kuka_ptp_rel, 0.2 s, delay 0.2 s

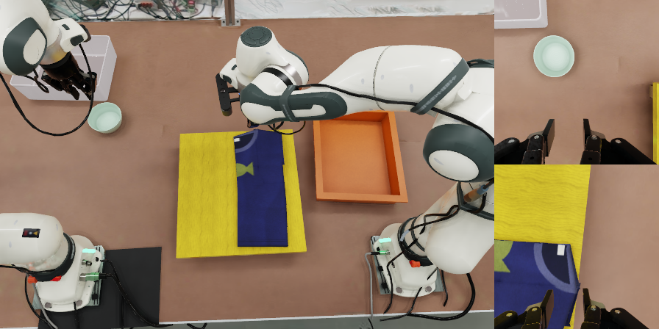R joints 51 15 -1 -113 2 129 -48, 384 -48 183, 1 4 -100, 99 14 1, 37. L joints -2 -25 -13 -139 -5 114 -7, 400 418 312, 0 1 -100, -9 -100 -1, 36. Camera -159 -10 1099, 39 -2 -92, -4 -100 1

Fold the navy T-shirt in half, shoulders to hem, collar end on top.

R: PTP_REL {A1 0.00, A2 0.82, A3 -0.01, A4 -0.16, A5 -0.04, A6 0.99, A7 0.08}
R: GRIP(36.7)
L: GRIP(36.4)
